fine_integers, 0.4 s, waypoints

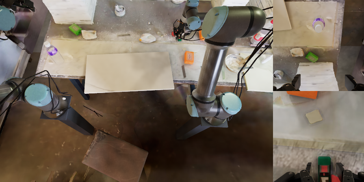R 607 -330 10, -1 1 -100, -8 100 1, 53. L 372 561 424, 48 0 -88, 0 100 0, 88. Camera -311 -25 1015, 41 1 -91, 4 -100 1
60660,-32957,983,1304,-31326,-124,5313,37233,56127,42391,-53,26375,-38,8758

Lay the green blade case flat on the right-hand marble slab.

60558,-32880,606,1302,-31322,-122,466,37234,56127,42393,-52,26374,-38,8760
